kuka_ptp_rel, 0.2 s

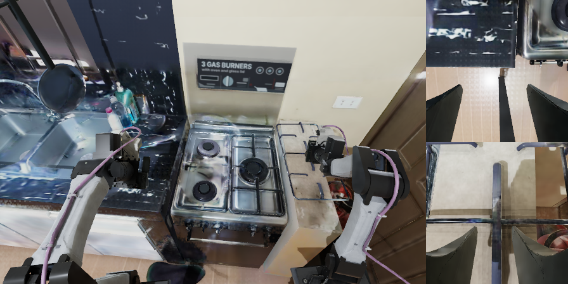R joints -16 116 55 32 -9 -4, 488 -428 33, 87 -10 -47, -12 -99 -2, 41. L joints 0 74 67 -49 6 9, 306 301 189, 56 -9 -82, -17 -98 -1, 75. Camera -114 51 821, 67 -3 -74, -8 -100 -3

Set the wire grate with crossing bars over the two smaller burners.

R: PTP_REL {A1 -0.12, A2 0.09, A3 -0.11, A4 0.08, A5 -0.11, A6 -0.06}
R: GRIP(41.9)
L: GRIP(75.7)
